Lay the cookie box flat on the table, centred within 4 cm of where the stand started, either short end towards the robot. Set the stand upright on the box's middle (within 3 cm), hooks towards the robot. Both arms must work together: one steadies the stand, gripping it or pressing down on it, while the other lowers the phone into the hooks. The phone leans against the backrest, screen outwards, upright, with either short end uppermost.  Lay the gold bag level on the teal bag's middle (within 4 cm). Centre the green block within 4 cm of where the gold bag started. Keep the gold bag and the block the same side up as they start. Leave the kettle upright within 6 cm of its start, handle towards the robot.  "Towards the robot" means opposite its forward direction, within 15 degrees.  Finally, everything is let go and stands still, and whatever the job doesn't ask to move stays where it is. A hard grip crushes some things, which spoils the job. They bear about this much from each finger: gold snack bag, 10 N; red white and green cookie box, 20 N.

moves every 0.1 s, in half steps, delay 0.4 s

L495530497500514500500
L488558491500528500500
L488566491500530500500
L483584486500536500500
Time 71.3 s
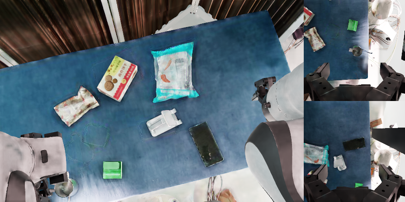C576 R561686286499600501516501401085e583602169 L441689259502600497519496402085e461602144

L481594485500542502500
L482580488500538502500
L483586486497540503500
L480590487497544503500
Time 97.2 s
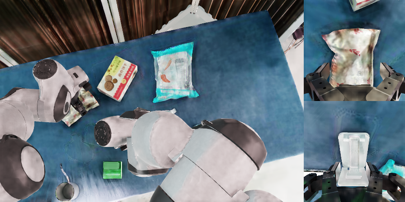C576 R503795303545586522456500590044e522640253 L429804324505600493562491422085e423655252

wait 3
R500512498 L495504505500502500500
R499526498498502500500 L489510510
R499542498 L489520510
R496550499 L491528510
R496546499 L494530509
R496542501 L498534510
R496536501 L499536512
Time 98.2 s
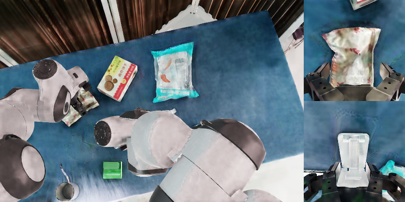C576 R503796303545586522456500590044e521641253 L428804324505600493562491422085e423655252

R495530503 L501536515
R497528503 L501536515
R497522503 L500532516
R498516501 L501530515
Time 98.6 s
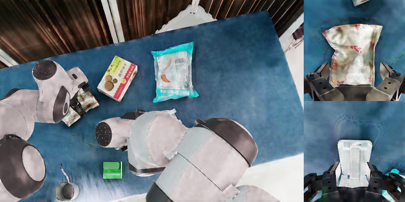C576 R503801302546586521456501590044e520645255 L427806323504600492562491422085e423656252

R498510501 L502530511
R498508501 L504530507
R498506501 L507530506
R498506501 L506528508503504497500
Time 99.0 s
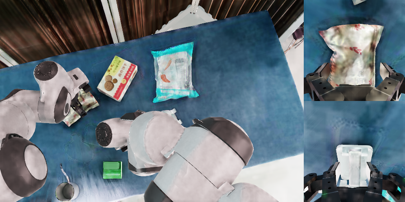C576 R503804302546586521455502589044e519648255 L427808323505600492562491422085e423658253

R500506500 L504526509505504497500
R500506500 L502522511505504497500
L502520511505504497500
L502520511
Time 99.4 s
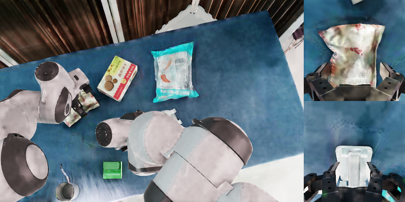C576 R503805303546586521455502589044e519649255 L428809323504600491562490422085e423658253

L500518510
L498516510
L498510508
L499504506
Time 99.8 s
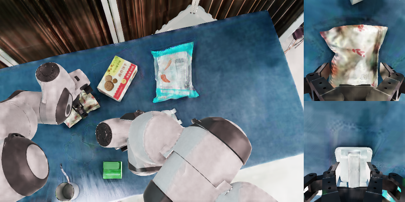C576 R503806303546586521457501590044e519649255 L428810323505600492562490422085e423659253

hold
hold
L502494500
L502496499
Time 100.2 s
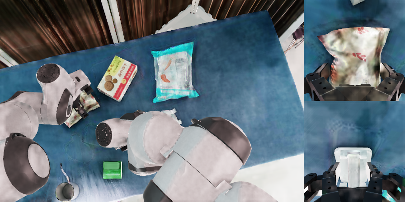C576 R502806303546586522457500590044e519650256 L428812324505600493560491421085e423661254

L502496499
L503496497
L503498497
L501498496
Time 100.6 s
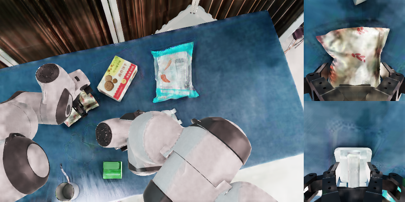C576 R502806303546586522457500590044e519650256 L428812324505600493560491421085e423662254

L501498496
L501498496
R500498498500500500460 L501498496498500501495
R500498498500500500460 L501498496498500501495
R500498498500500500460 L501498496
R500498498500500500474 L501498496
R500498498500500500481 L501498496
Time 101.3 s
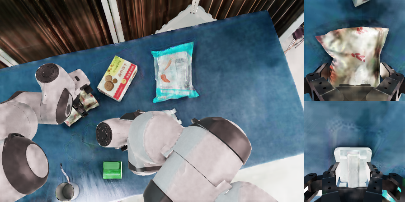C576 R503806303546586521457500590042e519650256 L428812324506600493560491421085e422662253

R500498498500500500481 L499498496
R500498498500500500481 L499498496
hold
hold
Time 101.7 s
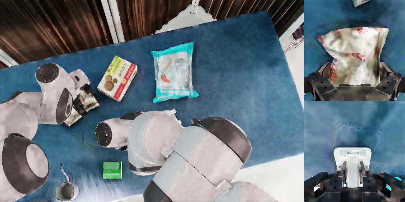C576 R502806303546586522457500590019e519650256 L428812324506600493560491421080e422662253

hold
hold
hold
hold
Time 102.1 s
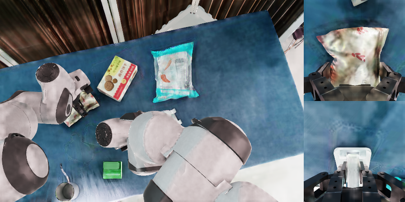C576 R502806303546586522457500590019e519650256 L428812324506600492560491421080e423662254

R500486498 L498488500
R500472498 L496476499
R505448495 L495454497
R510426492 L493432494
R515404489 L494416492
R520390486 L494406490
R520412486 L497428489
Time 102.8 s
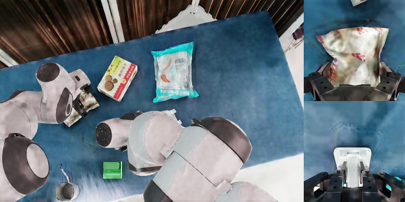C576 R502805303545587522457500590019e519648255 L428811324505600492560491421080e423660253

R519440490 L503454488501496494500
R516468494 L507480489501494494500
R514486495 L511496490502494492500
R513494499 L512502495502494492500
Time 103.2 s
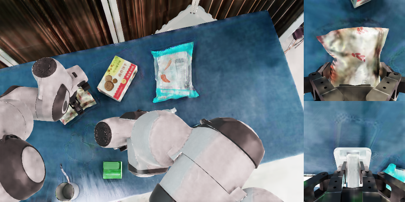C576 R502795302544587522457499590019e522641254 L426801324503600492559492420080e423653252

R510494502 L510502500502494492500
R505494503 L507500504503496495500
R503494505 L504500507503496497500
R499494504 L505502505
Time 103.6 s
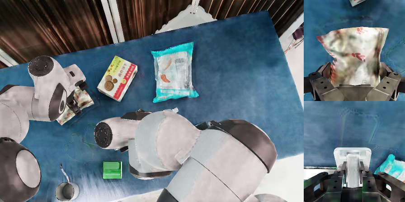C576 R503790300544587522458499591019e524635252 L426797323502600492559492420080e423648250

R497494503 L505502503
R498496501 L503502503
R498498501
hold
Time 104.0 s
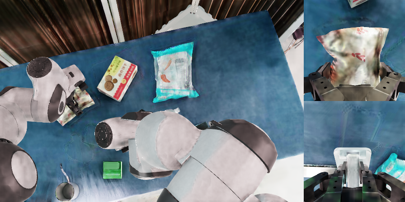C576 R505790300546586522457500590019e524635252 L426796323505600493560491421080e422648249

hold
hold
hold
hold
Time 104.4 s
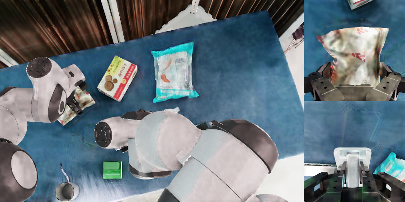C576 R504789301546586522456500590019e525635252 L427796323505600493561491421080e422648249

hold
R525500506500518500490
R552498513500532500490
R574496518500546502490
R585496523501554502490
R587494521501556502490 L522484510
R585492516504556501490 L545468517
R558492506504542501490 L545466517
R555492503504542501490 L557454520
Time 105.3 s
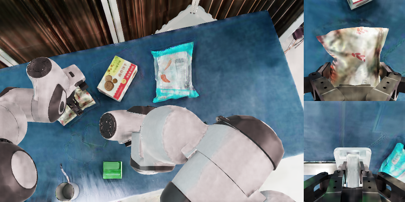C576 R511789303549586515469502595019e527634254 L427797323505600493561491421080e422648249

R557490501504546501490 L563444519500498500500
R546492499504538501490 L547452511
R553490502504540499490 L553452511
R557490503504542499490 L559454510
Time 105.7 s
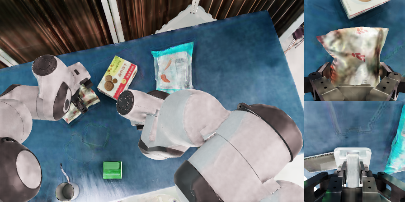C576 R524789307550586502492502600019e533634260 L433795325506600494560491420080e424648250

R551492502504538499490 L556460507
R552492506504538499490 L567466512
R552492506504538499490 L572470515
R552492506504540499490 L580474519
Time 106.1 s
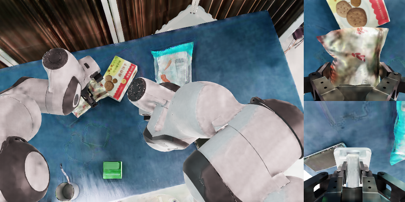C576 R532788309550586493510502600019e538634262 L442790329507600496560492420080e428645251

R538494505504532499490 L560478515
R537494507504532499490 L562482517498498501500
R539494507504534499490 L565488522
R545494511503536497490 L572492524
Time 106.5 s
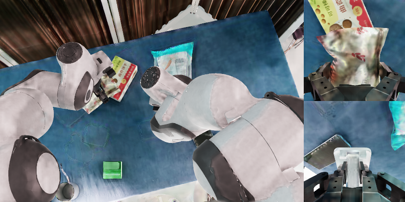C576 R540788310548586485526502596019e542633265 L453787332507600495560492420080e433644252

R536494511503530497490 L557496520
R537494515505532497490 L564500524
R539496516505534497490 L570502527498496501500
R546496515505538497490 L579502531
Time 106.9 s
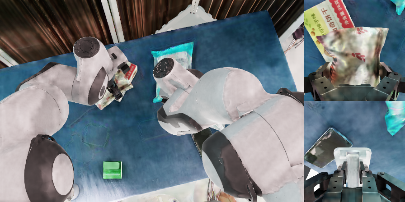C576 R545787311546586479538502593019e546633267 L462785335507600496560493420080e439644253

R536498513505530497490 L562502525
R538498513503530497490 L566502526
R540498514503534497490 L568500527498498500500
R544498515503538497490 L574500532
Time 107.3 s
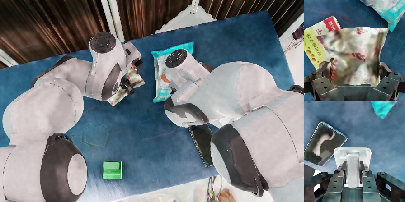C576 R553786312542586472552502586019e550633269 L475784339507600496560493420080e445646255

R536500515505530497490 L557500526
R539502518503532497490 L563500528
R539502516503534497490 L569502529
R545502517503538497490 L578500533
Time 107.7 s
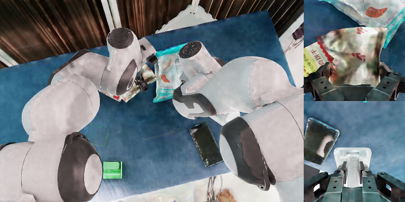C576 R559785314538586467563502578019e554633270 L486785342507600497560493420080e451650257

R535506517503530497490 L561500527500496502500
R539506518503532497490 L567504531
R539508518503534495490 L569506531
R545508519501538494490 L574508534
